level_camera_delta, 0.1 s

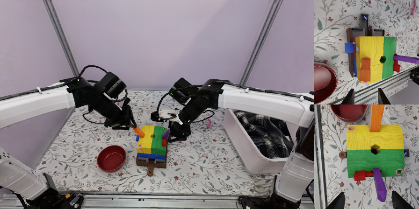R 51 470 381, -44 89 8, 12 -3 99, 67. L -109 450 401, 47 87 17, 88 -46 -9, 34. Camera 649, 0 64 77, 100 1 0

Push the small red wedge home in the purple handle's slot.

R496511498498499499501 L500500500500500500501
